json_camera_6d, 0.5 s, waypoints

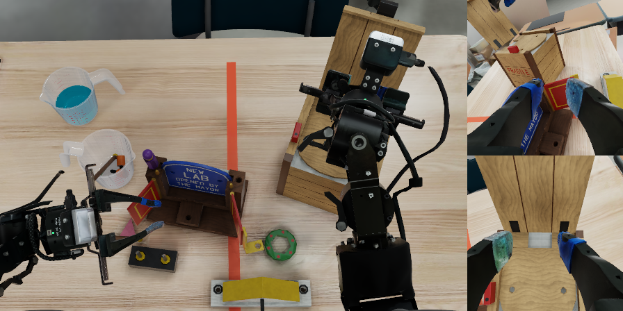R 190 -101 725, 27 -42 87, 94 31 -13, 40. L -106 83 695, 98 -15 13, 17 98 -10, 22. Camera 865, 0 -43 -90
{"right": {"position": [0.190, -0.101, 0.725], "rotation": [0.214, -0.849, -0.483, 0.940, 0.313, -0.135], "gripper": 0.040}, "left": {"position": [-0.106, 0.083, 0.695], "rotation": [0.112, -0.123, -0.986, 0.167, 0.981, -0.103], "gripper": 0.022}}

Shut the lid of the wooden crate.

{"right": {"position": [0.219, -0.211, 0.698], "rotation": [0.210, -0.848, -0.487, 0.937, 0.317, -0.149], "gripper": 0.044}, "left": {"position": [-0.105, 0.082, 0.695], "rotation": [0.111, -0.123, -0.986, 0.167, 0.981, -0.103], "gripper": 0.023}}
